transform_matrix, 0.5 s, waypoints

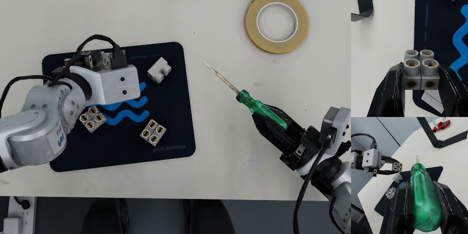R 231 -154 120, 69 72 -7, 54 -58 -61, 23. L 321 101 72, 56 -22 -80, -83 -10 -55, 32. Camera 143 4 728, 14 -4 -99, -1 -100 4
right matrix: 0.479 0.544 0.689 0.231 -0.382 -0.578 0.721 -0.154 0.791 -0.608 -0.070 0.120; gripper: 0.023
left matrix: -0.037 -0.831 0.555 0.321 -0.970 -0.104 -0.220 0.101 0.241 -0.547 -0.802 0.072; gripper: 0.032

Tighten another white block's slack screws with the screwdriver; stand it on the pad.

right matrix: 0.479 0.544 0.689 0.231 -0.383 -0.577 0.721 -0.154 0.790 -0.609 -0.068 0.120; gripper: 0.000
left matrix: -0.409 -0.472 0.781 0.349 -0.878 -0.028 -0.477 0.109 0.247 -0.881 -0.403 0.086; gripper: 0.000
